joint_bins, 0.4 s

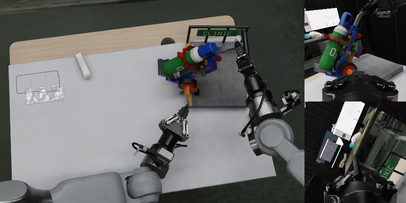R joints -51 33 -1 107 118 23 12, 628 -286 234, 99 9 -12, -7 -43 -90, 15. L joints 9 -66 73 -96 -50 -6 -47, 516 -138 96, 80 -56 -22, -60 -77 -19, 0. Camera 107 29 1270, 35 -5 -94, -14 -99 0

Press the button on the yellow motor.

127 126 130 129 130 128 127 22 128 128 128 128 128 128 128 0
